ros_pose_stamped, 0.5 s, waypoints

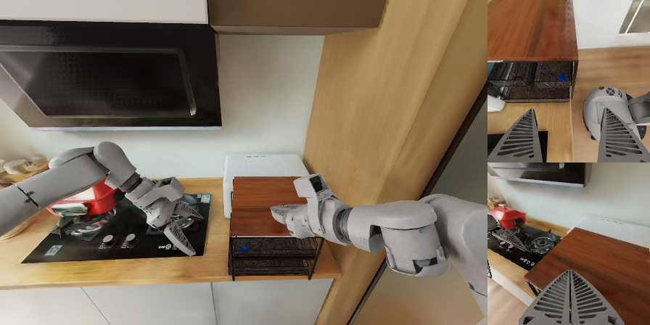R 486 -66 338, 72 41 -56, 50 -86 2, 0. L 486 175 236, 2 -58 -82, -100 -1 -2, 119. Base. Camera 58 27 747, 87 -1 -50, 0 -100 1
right_pose: {position: {x: 0.4858, y: -0.0664, z: 0.3383}, orientation: {x: -0.853, y: -0.234, z: -0.453, w: 0.115}}
right_gripper: {position: 0.0000}
left_pose: {position: {x: 0.4863, y: 0.1748, z: 0.2355}, orientation: {x: 0.673, y: -0.674, z: 0.223, w: 0.206}}
left_gripper: {position: 0.1188}
base: {forward: 0.0000, left: 0.0000, turn_left: 0.000}

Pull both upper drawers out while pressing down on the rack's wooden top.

right_pose: {position: {x: 0.4860, y: -0.0666, z: 0.3384}, orientation: {x: -0.852, y: -0.233, z: -0.454, w: 0.115}}
left_pose: {position: {x: 0.4863, y: 0.1750, z: 0.2355}, orientation: {x: 0.674, y: -0.674, z: 0.222, w: 0.205}}
base: {forward: 0.0243, left: -0.0032, turn_left: 0.000}
